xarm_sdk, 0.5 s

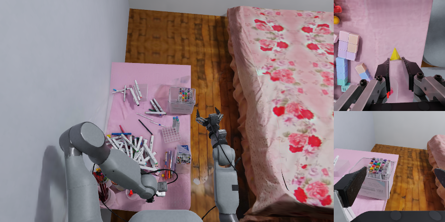R 663 -217 283, 96 14 -26, 15 -99 1, 100. L 233 85 82, -1 3 -100, -100 -7 0, 18. Camera 77 -4 1336, 47 0 -88, 1 -100 0
right.set_servo_cartesian([663.5, -217.3, 282.6, 178.1, -75.1, 10.3])
right.set_gripper_position(850)
left.set_servo_cartesian([232.6, 84.6, 82.5, 179.7, 1.7, -86.2])
left.set_gripper_position(155)

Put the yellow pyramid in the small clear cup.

left.set_servo_cartesian([268.2, 177.7, 87.9, 180.0, 9.8, -87.2])
left.set_gripper_position(131)
